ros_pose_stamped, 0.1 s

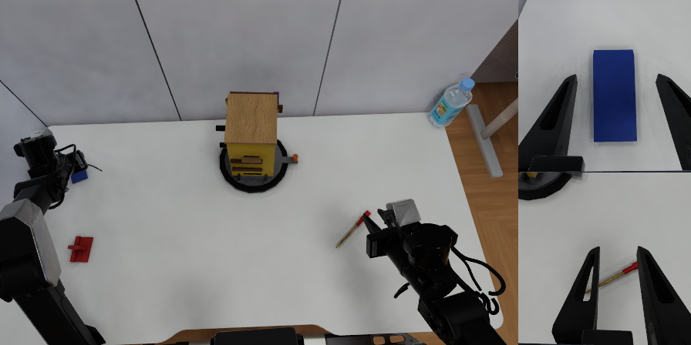R 286 -258 179, 82 20 -54, 23 -97 -1, 31. L 524 484 47, 67 25 -70, 36 -93 1, 65. Camera 72 -12 879, 42 -1 -91, -5 -100 -1
right_pose: {position: {x: 0.2857, y: -0.2585, z: 0.1791}, orientation: {x: -0.871, y: -0.101, z: -0.477, w: 0.061}}
right_gripper: {position: 0.0308}
left_pose: {position: {x: 0.5242, y: 0.4843, z: 0.0465}, orientation: {x: -0.907, y: -0.169, z: -0.379, w: 0.066}}
left_gripper: {position: 0.0650}

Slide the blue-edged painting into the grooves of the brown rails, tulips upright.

right_pose: {position: {x: 0.2857, y: -0.2585, z: 0.1790}, orientation: {x: -0.871, y: -0.101, z: -0.477, w: 0.061}}
right_gripper: {position: 0.0321}
left_pose: {position: {x: 0.5243, y: 0.4849, z: 0.0434}, orientation: {x: -0.908, y: -0.171, z: -0.377, w: 0.066}}
left_gripper: {position: 0.0657}
